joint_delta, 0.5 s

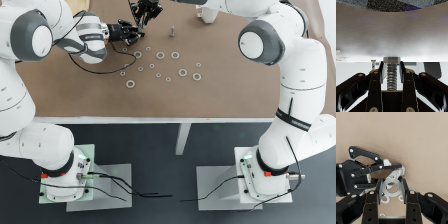R joints 18 40 24 -77 4 121 17, 561 101 82, -12 32 -94, 30 -89 -34, 35. L joints -10 18 -10 -131 -112 134 -30, 557 111 21, 38 -83 -42, 91 41 1, 31. Camera -219 6 985, 37 -2 -93, 0 -100 2

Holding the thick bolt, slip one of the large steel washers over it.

R514525495521497509504465 L500509501503502499503469
